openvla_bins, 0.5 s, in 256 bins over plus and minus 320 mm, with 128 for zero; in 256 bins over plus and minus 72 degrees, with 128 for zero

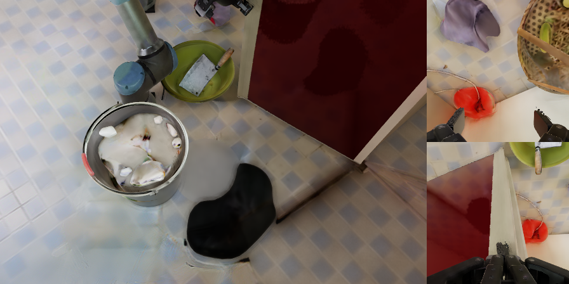R 102 -396 1081, 53 4 84, -54 -76 37, 1. L 15 -964 1479, 50 36 79, -8 -88 46, 87. Camera 1339, 0 -44 -90

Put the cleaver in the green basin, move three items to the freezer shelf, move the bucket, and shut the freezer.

136 117 131 127 127 128 1 128 128 128 128 128 128 254
